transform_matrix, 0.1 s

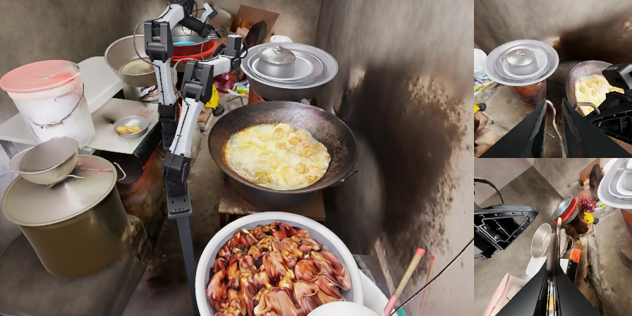R 268 401 413, -19 97 -16, 66 0 -75, 7. L 275 476 472, 87 5 -49, 7 -100 2, 24. Camera 33 -1008 948, 17 76 -63, 98 -22 0
right matrix: 0.729 0.659 -0.186 0.268 0.244 0.004 0.970 0.401 0.640 -0.752 -0.158 0.413; gripper: 0.007
left matrix: 0.487 0.070 0.871 0.275 0.055 -0.997 0.049 0.476 0.872 0.024 -0.489 0.472; gripper: 0.024

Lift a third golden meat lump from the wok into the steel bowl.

right matrix: 0.727 0.655 -0.205 0.244 0.210 0.072 0.975 0.417 0.654 -0.752 -0.085 0.428; gripper: 0.000
left matrix: 0.535 0.074 0.842 0.255 0.165 -0.986 -0.018 0.483 0.829 0.149 -0.539 0.422; gripper: 0.023
